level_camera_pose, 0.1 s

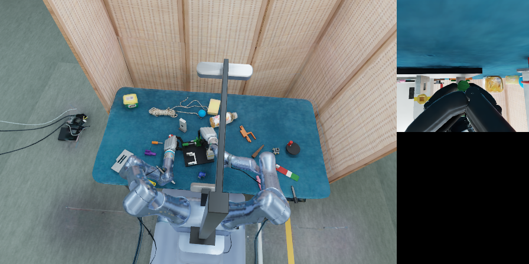R 31 1234 606, -69 71 -13, -19 0 98, 15, tips -28 100 105, -50 113 131, -52 87 95, -55 85 65, -70 83 53. L -70 1270 589, 85 47 23, -25 -1 97, 16, tips 19 102 110, 43 111 135, 38 76 82, 48 74 63, 62 70 51. Camera 1297, 2 88 47, 100 -2 0
R508809402431571487481500598015t500500500i500500500m500500500r500500500l500500500 L483817397585547523475499597016t500500500i500500500m500500500r500500500l500500500

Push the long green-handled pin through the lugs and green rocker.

R508809402431571487481500598000 L483817397586546523475499597000
